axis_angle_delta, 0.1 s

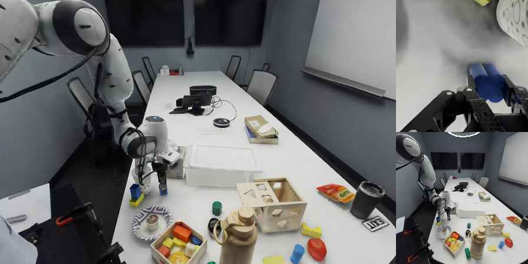R 502 118 33, 0 0 -100, 46 89 0, 36. Camera 153 -473 664, 62 64 -46, 71 -70 0

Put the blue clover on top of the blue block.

position: 0.0 0.0 0.2; rotation: -0.71 0.71 -0.02 0.5; gripper: 0.0
